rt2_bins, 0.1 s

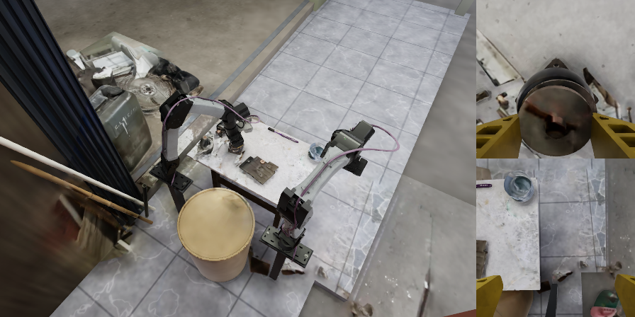R 274 -354 320, 47 0 -88, -1 -100 -1, 94. L 323 147 63, 17 -11 -98, -50 -86 0, 52. Camera -443 -361 1172, 50 32 -81, 54 -84 0

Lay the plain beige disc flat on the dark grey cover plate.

0 128 128 128 128 128 128 0 128 128 132 128 127 128 140
